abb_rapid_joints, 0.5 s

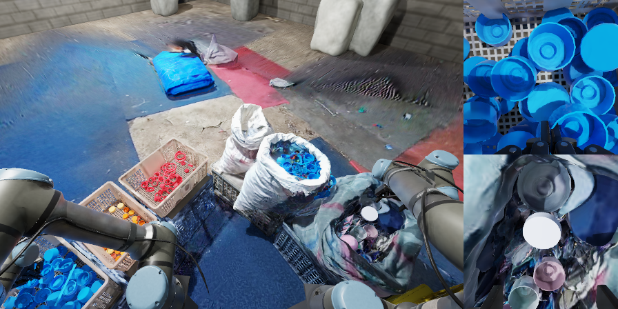R joints -114 -96 -116 -61 91 1, 378 -616 800, 0 0 -100, -43 -90 0, 87. L joints 7 -126 -110 -34 91 36, 59 888 601, 0 1 -100, 87 -49 0, 4. Camera -91 61 1606, 67 3 -74, 5 -100 1
T_ROB_R: MoveAbsJ [-114.0,-95.6,-115.5,-60.6,91.1,1.3], vmax, fine, tool0;
T_ROB_R: g_MoveTo 87.4;
T_ROB_L: MoveAbsJ [7.0,-126.3,-109.6,-34.3,91.4,36.1], vmax, fine, tool0;
T_ROB_L: g_MoveTo 4.0;

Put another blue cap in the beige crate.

T_ROB_R: g_MoveTo 87.6;
T_ROB_L: MoveAbsJ [7.0,-129.2,-109.6,-31.5,91.4,36.1], vmax, fine, tool0;
T_ROB_L: g_MoveTo 0.2;
